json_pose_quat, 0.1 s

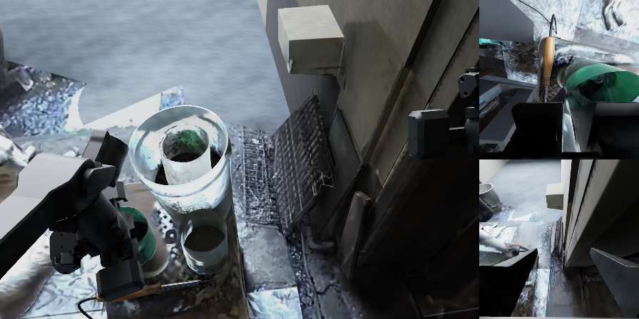R 353 -307 276, 74 1 -67, 0 -100 -2, 86. L 300 198 90, 3 -12 -99, 98 18 1, 2. Camera 13 52 700, 60 -8 -80, -14 -99 0
{"right": {"position": [0.353, -0.307, 0.276], "rotation": [0.008, -0.914, 0.003, -0.406], "gripper": 0.086}, "left": {"position": [0.300, 0.198, 0.090], "rotation": [0.051, 0.638, 0.768, -0.037], "gripper": 0.002}}

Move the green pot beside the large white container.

{"left": {"position": [0.300, 0.197, 0.087], "rotation": [0.053, 0.638, 0.767, -0.037], "gripper": 0.000}}
